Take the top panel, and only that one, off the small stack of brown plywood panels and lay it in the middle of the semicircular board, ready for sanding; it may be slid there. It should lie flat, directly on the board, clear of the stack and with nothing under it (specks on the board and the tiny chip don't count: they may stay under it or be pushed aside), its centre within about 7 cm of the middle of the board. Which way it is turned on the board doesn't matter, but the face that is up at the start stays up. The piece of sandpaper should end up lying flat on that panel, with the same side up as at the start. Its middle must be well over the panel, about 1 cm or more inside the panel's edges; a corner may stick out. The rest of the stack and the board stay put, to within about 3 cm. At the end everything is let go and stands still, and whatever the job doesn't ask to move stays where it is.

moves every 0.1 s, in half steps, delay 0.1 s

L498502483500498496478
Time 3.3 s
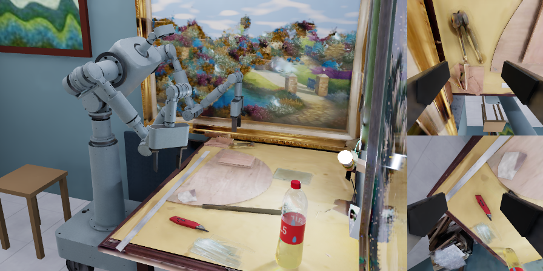C519 R464658601491600501588508547088e439649640 L549681792498600501466500406088e490659816

R506498499 L498504467499498489478
R506498499 L494510438494494472472
R504498500 L490514414492488456478
L481522397491488446472
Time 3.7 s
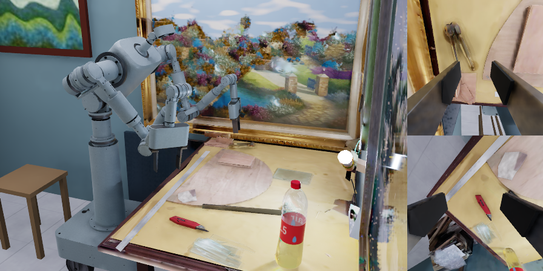C519 R464658601491600501588508547088e439649640 L549683781514599499472503404046e481663814

L480524386489486438478
L474528389488484436482
L473532394490484435488
L473534412491486441500
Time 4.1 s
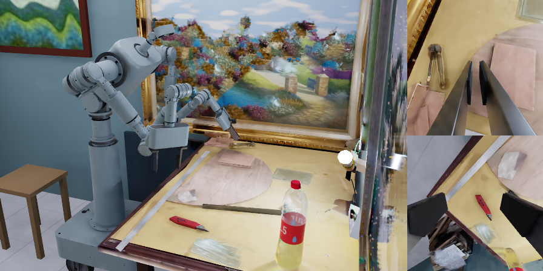C519 R464658601491600501588508547088e439649640 L548687758561579496489504401009e455672816

L477534428492488447500
L486532462496492463500
L491530487498498476500
L497524499498498488500
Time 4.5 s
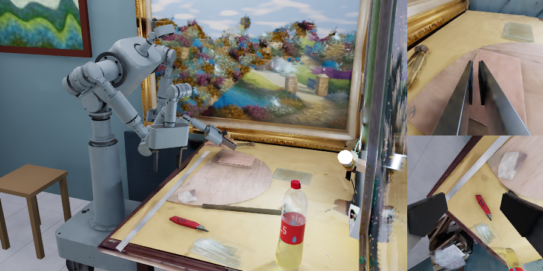C519 R464658601491600501588508547088e439649640 L545694745585553499499500400008e440673820

L497522499
L498512496
L499506498
L499504498
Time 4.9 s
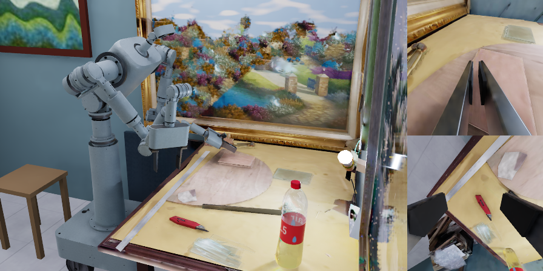C519 R464658601491600501588508547088e439649640 L545697745586551499500499400008e440673822

hold
hold
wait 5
L501510497
L501522497
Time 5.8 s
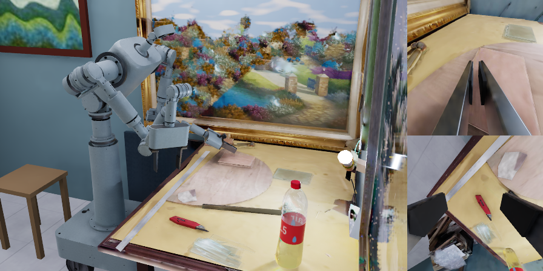C519 R464658601491600501588508547088e439649640 L545698745586550499500499400008e440673823

L499522498
L500518500
L499510498
L498504496
